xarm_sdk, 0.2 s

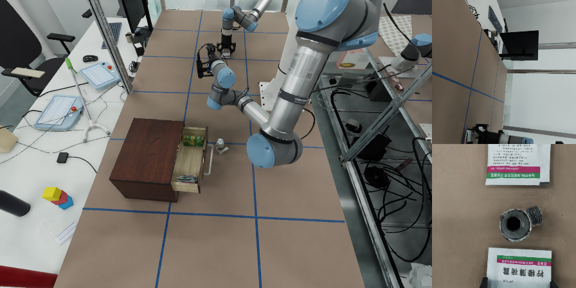R 359 -428 13, 0 1 -100, -100 2 0, 69. L 458 68 327, 31 -91 -26, 8 -25 97, 88. Camera 383 1111 1008, 2 -58 -82, -100 -4 0
right.set_servo_cartesian([359.4, -428.0, 12.8, -179.9, 0.4, -91.0])
right.set_gripper_position(668)
left.set_servo_cartesian([458.0, 68.3, 326.5, 105.0, 0.0, 19.0])
left.set_gripper_position(850)

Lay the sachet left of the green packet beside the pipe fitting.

right.set_servo_cartesian([359.3, -428.5, 37.4, -179.9, 0.4, -91.0])
right.set_gripper_position(850)
left.set_servo_cartesian([458.1, 68.4, 326.3, 105.0, 0.0, 19.0])
left.set_gripper_position(846)
